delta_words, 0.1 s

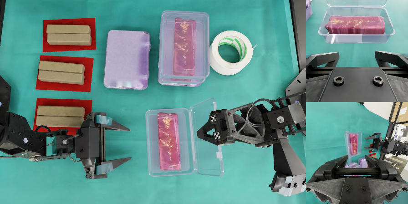R 137 515 41, -57 81 -15, -82 -58 -4, 63. L -50 647 29, 87 49 5, 6 0 -100, 64. Camera 680, 3 98 21, 100 -3 0

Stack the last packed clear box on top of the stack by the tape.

R left 37 down 1 cw 1 tipright 1 L right 0 open 1
